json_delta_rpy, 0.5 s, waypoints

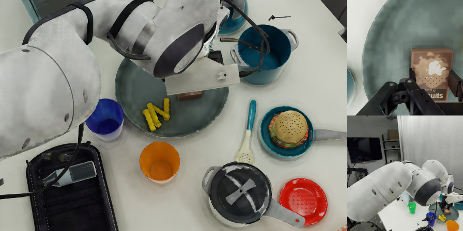R 748 78 26, 0 1 -100, -92 39 0, 48. Camera 485 -282 918, 20 32 -93, 85 -53 0

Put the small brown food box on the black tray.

{"arm": {"position": {"x": -13.4, "y": -5.0, "z": 52.7}, "rotation": {"roll": 0.0, "pitch": 0.2, "yaw": -0.1}, "grip": 0.55}}
